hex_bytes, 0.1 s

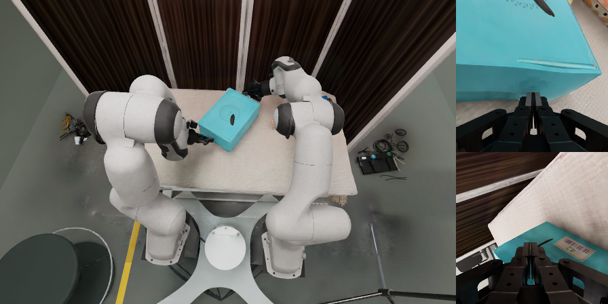R 116 1013 905, -84 50 19, 38 81 -44, 2. L -68 1024 611, 74 63 25, 60 -44 -67, 1. Camera 1106, 2 88 47, 100 -2 0

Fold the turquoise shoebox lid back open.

7DF803811800800800FFF81D7F9816800800800FFF
